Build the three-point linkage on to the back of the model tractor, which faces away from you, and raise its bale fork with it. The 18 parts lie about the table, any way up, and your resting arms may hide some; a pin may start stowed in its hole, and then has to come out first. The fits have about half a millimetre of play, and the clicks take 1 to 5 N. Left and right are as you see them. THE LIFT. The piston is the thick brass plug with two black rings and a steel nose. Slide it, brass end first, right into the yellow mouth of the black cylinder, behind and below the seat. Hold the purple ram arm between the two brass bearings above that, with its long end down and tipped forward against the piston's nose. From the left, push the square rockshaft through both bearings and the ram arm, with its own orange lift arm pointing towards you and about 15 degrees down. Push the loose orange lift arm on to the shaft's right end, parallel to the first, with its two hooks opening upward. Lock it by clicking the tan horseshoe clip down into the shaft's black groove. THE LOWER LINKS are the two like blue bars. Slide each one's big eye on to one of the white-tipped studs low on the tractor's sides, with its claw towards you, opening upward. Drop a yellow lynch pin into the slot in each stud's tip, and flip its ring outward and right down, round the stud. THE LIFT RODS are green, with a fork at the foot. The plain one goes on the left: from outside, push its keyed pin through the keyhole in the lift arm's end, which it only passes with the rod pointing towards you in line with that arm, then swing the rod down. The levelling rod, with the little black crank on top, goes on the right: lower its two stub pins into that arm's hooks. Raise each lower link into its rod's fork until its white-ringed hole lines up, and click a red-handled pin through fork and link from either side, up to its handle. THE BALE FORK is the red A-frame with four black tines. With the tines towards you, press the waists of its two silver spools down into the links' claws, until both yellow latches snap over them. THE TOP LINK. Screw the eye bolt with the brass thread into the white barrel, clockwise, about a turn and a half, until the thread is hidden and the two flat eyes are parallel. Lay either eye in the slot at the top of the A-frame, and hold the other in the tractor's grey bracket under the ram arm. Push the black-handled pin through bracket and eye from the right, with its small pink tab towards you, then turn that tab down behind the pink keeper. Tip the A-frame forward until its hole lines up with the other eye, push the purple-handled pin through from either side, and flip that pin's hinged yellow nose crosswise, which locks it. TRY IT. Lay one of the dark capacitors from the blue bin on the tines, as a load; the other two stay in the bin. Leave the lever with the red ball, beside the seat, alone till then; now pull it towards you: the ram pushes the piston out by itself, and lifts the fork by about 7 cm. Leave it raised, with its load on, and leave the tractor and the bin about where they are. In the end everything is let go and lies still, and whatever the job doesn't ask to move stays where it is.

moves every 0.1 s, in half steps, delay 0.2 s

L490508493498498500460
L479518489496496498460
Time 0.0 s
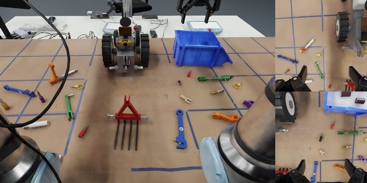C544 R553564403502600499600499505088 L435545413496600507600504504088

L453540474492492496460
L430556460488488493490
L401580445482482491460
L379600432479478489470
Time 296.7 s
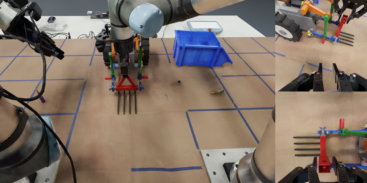C544 R486606380499600507494493600038 L423587384558579517532497405025

R377460432498496500500 L442474539500524498500
R354492420496494500500 L463484524500514498500
R336532413492490498500 L479492513500508500500
R323556407490488497500 L490496507
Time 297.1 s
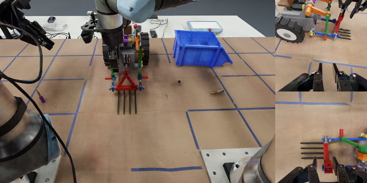C544 R476596374499600507494493600038 L413582391561579508518497402025

R315572402490488497500 L494498504
R311580400490488497500 L496500502
R311586400490488497500
R309588398490488497500
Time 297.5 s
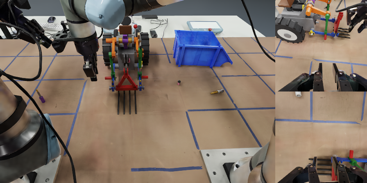C544 R455601364499600504489496599038 L411581393562578507515497401025

R309588398490488497500
R309588398490488497500
R323584405490488497500
R334580411490490497500
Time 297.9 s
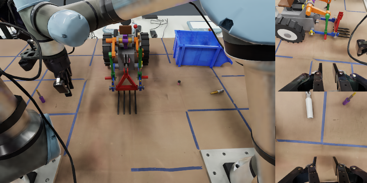C544 R432611352500600500484500599038 L411581393562579507515497401025

R368566427492492498500
R395554443494494498500
R432538460
R459526476
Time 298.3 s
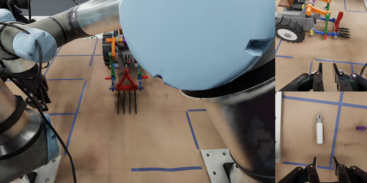C544 R412619342501600496480504598038 L410581393561579507515497401025

R479516487
R490512493
R496508496
R498506498
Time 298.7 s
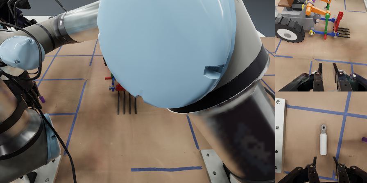C544 R405622338501600495479505598038 L411581393561579507515497401025

R500504498
hold
hold
hold
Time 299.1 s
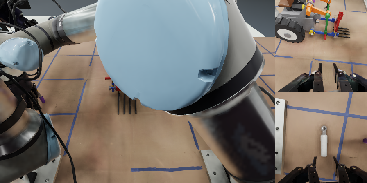C544 R405623338502600495479505598038 L411581393562579507515497401025

hold
R504510502
R504520502498500502500
R506542504
R506560506496502502500
R506568506
R506570504496502502500
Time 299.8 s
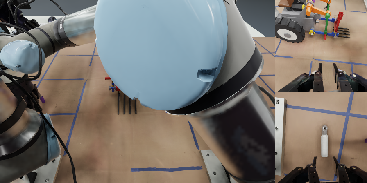C544 R405625337501600495479506598038 L411581393562579507515497401025

R504564502
R504558500
R502548500
R502538500
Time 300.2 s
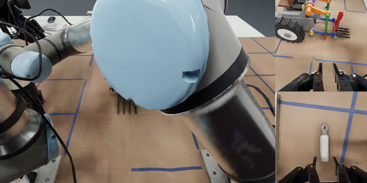C544 R406633338501600493479507598038 L411581393562579507515497401025

R500526502
R500516502
R500508502500500500462
R500502502500500500462
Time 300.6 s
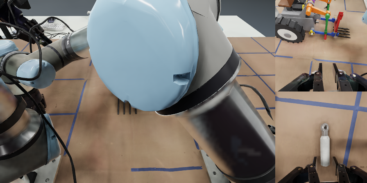C544 R406638337500600493480507598038 L411581393562579507515497401025

R502500502500500500462
hold
R502500502500500500470
R500500502500500500479
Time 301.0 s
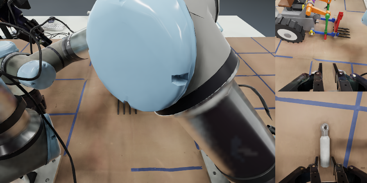C544 R406639337500600493480507598026 L411581393562579507515497401025

R500500502500500500479
R500500502500500500479
R500492502 L508500496492494494513
R500484502 L516500493485488489513
R506464504 L535500482465472476513
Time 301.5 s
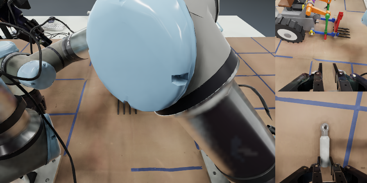C544 R406639337500600493479507598021 L411581393562579507515497401025

R510444507500498502490 L552500471448460467513
R531426518503490512490 L574502460422446454500
R555416527507482520490 L591502449403436445500
R598424541512470535490 L603502443385432440500
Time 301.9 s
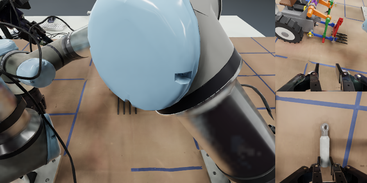C544 R407636338500600492479508598021 L414581391567574503524483404037

R633430555518460545490 L609502438373432439500
R663438566525452555490 L611502438363438441500
R684444576531446560490 L613502436357446443500
R684436582537442562490 L605500441362458449500
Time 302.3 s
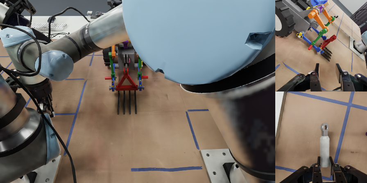C544 R417628342489599496468501595021 L426582384583555495537438431037

R678426587543442564490 L597500445370468453500
R653400598547444562490 L578500456394478462500
R633378605551446563490 L562500465415484472500
R608356614557448559490 L541500478445490481500
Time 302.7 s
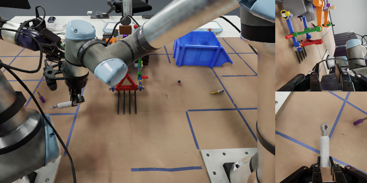C544 R438621352464593503450478584021 L439582377595530488528405484037

R594340619559450559490 L525500487467494488500
R578342616559456553490 L514500493482498493500
R568346610556462549490 L506500496490500497500
R553374589548470539490 L504500498
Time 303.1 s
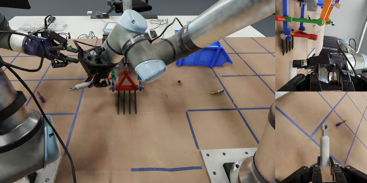C544 R452605366440579511443448564021 L444582374598517487519402512037

R542398570539478530490
R528432545527486519490
R517456529515492513490
R509474514510496507490
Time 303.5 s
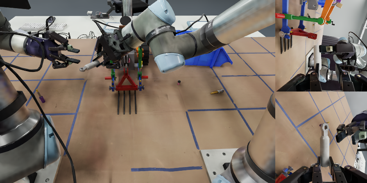C544 R459590377425565516446428543021 L445582373598516486518403515037

R506484508504498504490
R502490504
R502494502
R500496502
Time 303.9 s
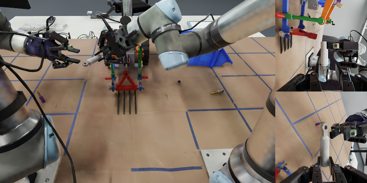C544 R460586379423561517448424539021 L445582373598516486518403515037

hold
hold
hold
hold
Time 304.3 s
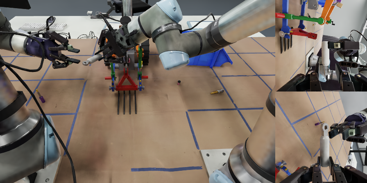C544 R460586380422560517449423538021 L445582373598516486518403515037

L506502498
L514502499
L530506496502502500500
L544508494502504500500
L552510493
L556510493500504500500
L554510493
L550508493
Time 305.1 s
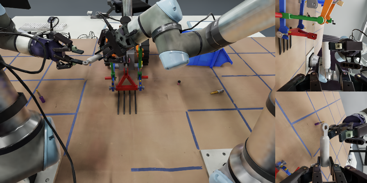C544 R460586380422560517449423538021 L450583373598516485518403514037

L542506492
L534506494
L522504495
L514502497
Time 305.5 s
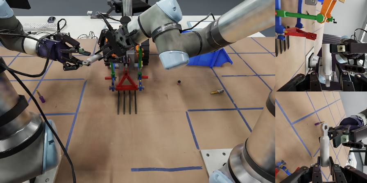C544 R460586380422560517449423538021 L455584372597516484518403514037

L508500498500500500463
L504500498500500500463
L502500500500500500463
hold
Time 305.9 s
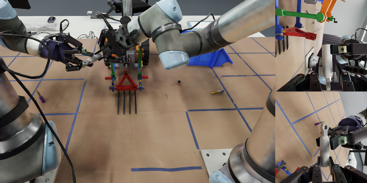C544 R460586380422560517449423538021 L457584372597516484518403514037

L500500500500500500476
L500500500500500500479
L500500500500500500479
L500500500500500500479
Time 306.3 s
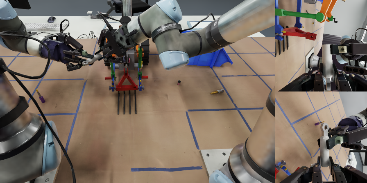C544 R460586380422560517449423538021 L458584372597516484519403514021

R502500500500500500516
R502500500500500500516
R502500500500500500516
R502500500500500500516
R502500500500500500516
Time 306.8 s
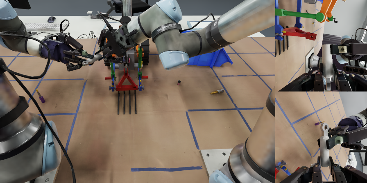C544 R460586380422560517449423538021 L458584372597516484519403514021

R502498500
hold
hold
hold
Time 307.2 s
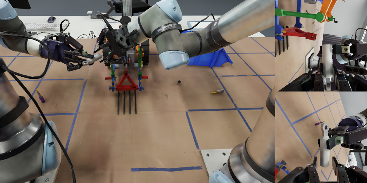C544 R460586380422560517449423538037 L458584372597516484519403514021

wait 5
R506496498
R512490497
R532478494
R549466490
R579464490496500500500 L500496500
R605466489492502502500 L500494500
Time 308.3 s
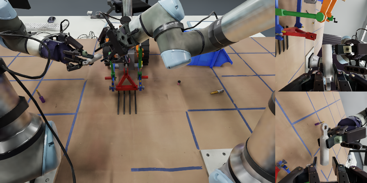C544 R462584379422560517449423538037 L458584371597516484519403514021

R634486495484504503500 L498472498
R658508500478508503500 L498452496
R678532507470510504488 L496426494
R692550512464512506488 L494408492
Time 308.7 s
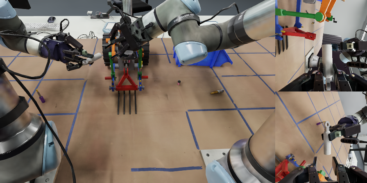C544 R474580378422561516449424541037 L458583371597516484519403514021

R701562516460512506488 L494410492
R705568519458514508490 L494418492
R707572519458514506492 L496442494
R709572517456514506500 L498464496
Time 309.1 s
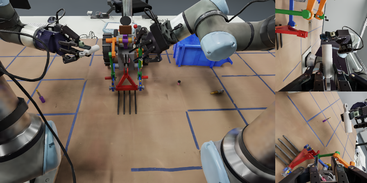C544 R500587380422562509453431555025 L457572371597516484519403514021

R709572517456514506500 L498480498
R709572519456514504500 L500490500
R711574517456512504500 L500494500
R711574517456512504500
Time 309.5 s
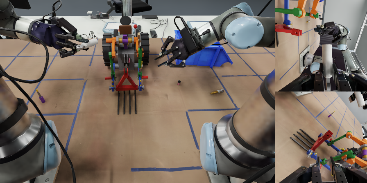C544 R525596383421561503458442570024 L457568370597516484519403514021

R711574517456512502500
R711574519456512502500
R713574519456512500500
R713574519456512500500
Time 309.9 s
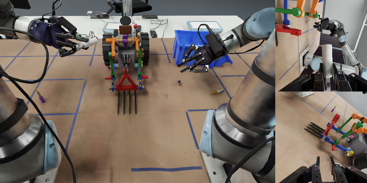C544 R547604385421561497461454580024 L457567370597516484519403514021

R713576519456512498500
R713576519456512498500
R715576519456512496500
R715578519454514496500
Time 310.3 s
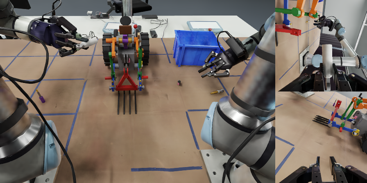C544 R576614388421560489466472590024 L457567370597516484519403514021

R699572518458512496500
R685568516460512496500
R648556512468508496500
R618544510476506497500
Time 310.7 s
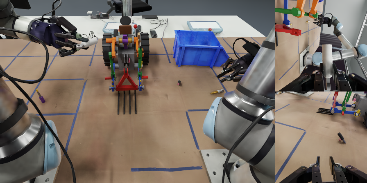C544 R598621391421559483470487595024 L457567370597516484519403514021

R576530506484504497500
R546518502490502497500
R526512501
R512506501
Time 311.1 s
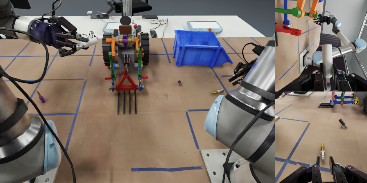C544 R613627392421558479473498596024 L457567370597516484519403514021

R506504500
R504504500
hold
hold
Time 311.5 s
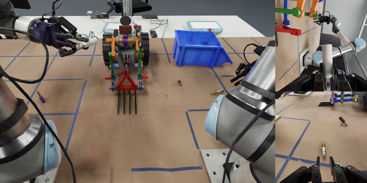C544 R615628392422558478473500596024 L457567370597516484519403514021

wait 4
R490504497
R482510497500502502500
R464522492
R450532489500504504500
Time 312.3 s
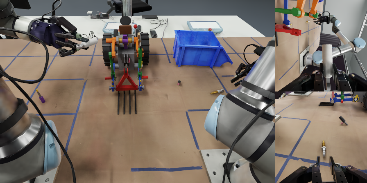C544 R616628392421558478473500596024 L457567370597516484519403514021

R442538489
R440540489500504502500
R444536489
R448534489
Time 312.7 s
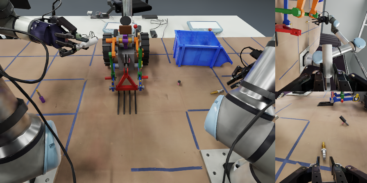C544 R610632391420557479475500597024 L457567370597516484519403514021

R458526490
R466520492
R476514495
R484508497
